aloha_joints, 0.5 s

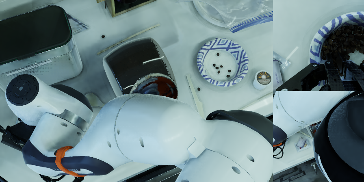R joints 30 30 23 -112 -19 139 89, 377 492 25, 0 1 -100, 42 91 1, 16. Camera 105 267 1118, 33 0 -94, -1 -100 0
[0.527, 0.521, 0.404, -1.952, -0.329, 2.420, 1.560, 0.18]

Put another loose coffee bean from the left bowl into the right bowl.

[0.527, 0.520, 0.404, -1.952, -0.329, 2.420, 1.560, 0.00]
